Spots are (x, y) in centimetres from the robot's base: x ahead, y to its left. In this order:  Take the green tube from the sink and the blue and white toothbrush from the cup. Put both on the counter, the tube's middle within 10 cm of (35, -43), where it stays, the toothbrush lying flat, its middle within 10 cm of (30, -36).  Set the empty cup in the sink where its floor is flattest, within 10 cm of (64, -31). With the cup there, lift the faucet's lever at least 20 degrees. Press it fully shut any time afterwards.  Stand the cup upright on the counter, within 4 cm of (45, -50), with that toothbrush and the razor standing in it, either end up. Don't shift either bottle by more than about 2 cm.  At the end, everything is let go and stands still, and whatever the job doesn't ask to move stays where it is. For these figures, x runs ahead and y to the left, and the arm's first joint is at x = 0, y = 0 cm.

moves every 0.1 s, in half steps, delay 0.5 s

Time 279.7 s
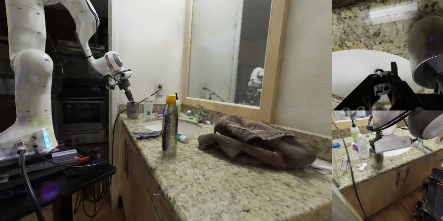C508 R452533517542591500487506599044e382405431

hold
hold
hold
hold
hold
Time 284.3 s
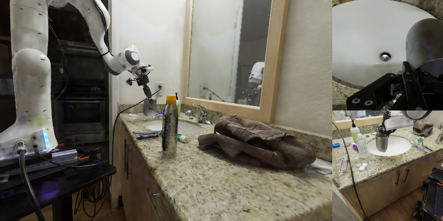C508 R483527507538592504477505597008e390407431

R583534487501490506492
R590538480503488506492
R575532488503490506492
R575538486503490506492
R572544484503490506492
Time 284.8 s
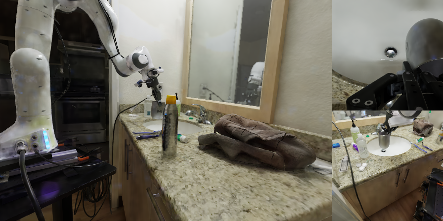C508 R495529502536593505473505596008e397409434

R578550479503490506492
R567544487505492503492
R569550490505492503492
R570558494505492503492
R572560496505492505492
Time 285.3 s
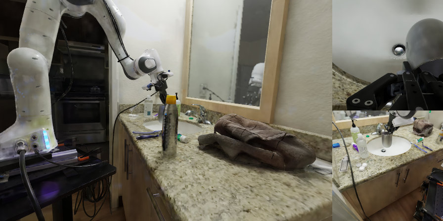C508 R508535495533594506468505595008e406413436

R575572502505492505492
R576580508505494503492
R565570515506494503492
R562576526506496501492
R559574530506498501492
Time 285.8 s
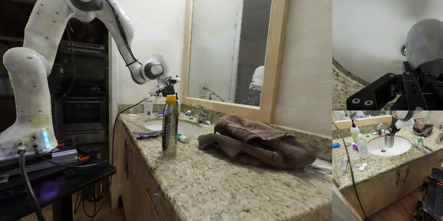C508 R518543489531595507464505593008e415419436

R555570531506498501492
R548566528
R544558524
R537550521
R533540518
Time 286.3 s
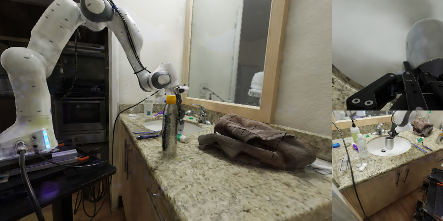C508 R528555488529595507462505592008e425428438

R526528515
R524526513
R522524511
R520526511
R519528509
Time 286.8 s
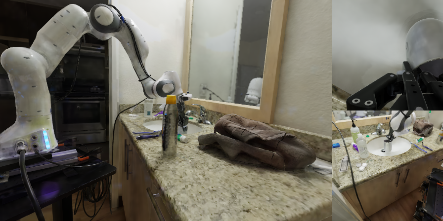C508 R533565490529596508461504592008e432436441

R519530509
R517526510
R517520508
R515514508
R515510506
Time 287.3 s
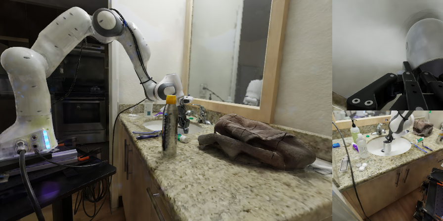C508 R534568491529595508461504592008e434439442

R513510506
R513510506
R511510505
R509508505
R505506503
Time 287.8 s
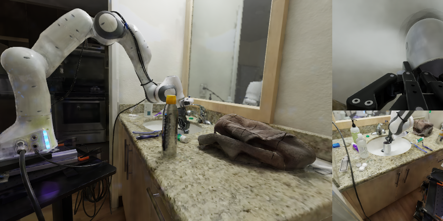C508 R535570492529595508461504592008e435441442

R501502504
R496500503
R496500501
hold
hold
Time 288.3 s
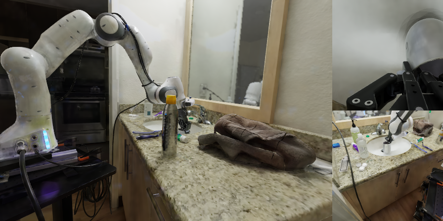C508 R537571492529595509461503592008e436443443

hold
hold
hold
hold
hold
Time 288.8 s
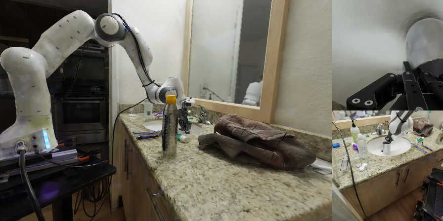C508 R537572492529595510461502592008e436443442

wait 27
R500500500500500500536
R500500500500500500536
R500500500500500500535
R502498502500500500525
R505496503500500498515
R505496503500500498506
R505496503
R503498504
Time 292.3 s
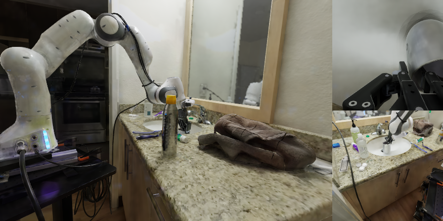C508 R536572492528595510461502592024e436443442

R503500504
hold
hold
hold
hold
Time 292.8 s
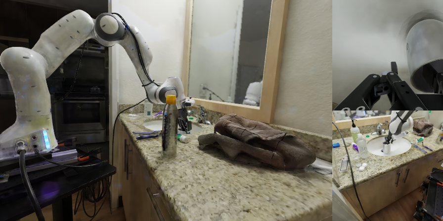C508 R537572492528595510461502592044e436443442

R493468495
R484436490
R466398472501502496500
R448372457503502495500
R439356450505504493500
R436350448507504491500
R460358487508504487500
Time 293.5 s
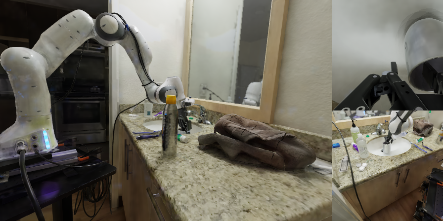C508 R536571493528595510461502592044e436443442

R483368526512504486500
R513388569512504486500
R534408598512504486500
R546436601509504491500
R555458589507504493500
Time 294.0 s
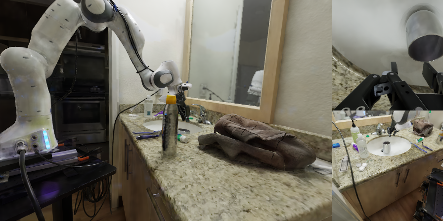C508 R533547488535593511462503592044e425427437

R555478565503504494500
R561502548501506496500
R560518538
R557524535500504498500
R548522528
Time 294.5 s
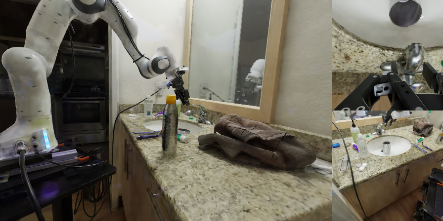C508 R535525501543588517462500593044e417420437

R543524520
R538524515
R534524511
R532526510
R532526510
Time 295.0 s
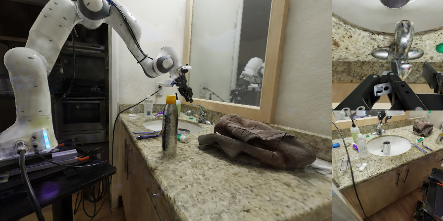C508 R541523509546587519464499593044e420424441

R530526510
R530524510
R525520507
R521516505
R519512505
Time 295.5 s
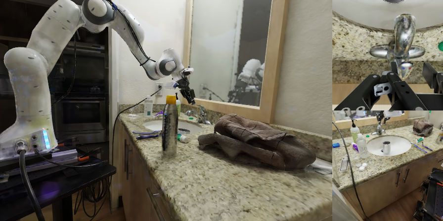C508 R545526511546587519464499593044e423428443

R517510504
R517510504
R517510504
R515510504
R510508503
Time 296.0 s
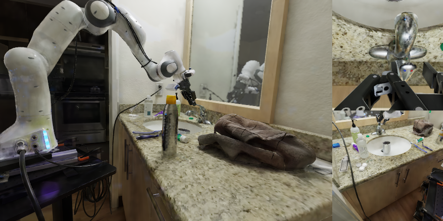C508 R546528511546587519464499593044e425430444

R506504501
hold
hold
hold
hold
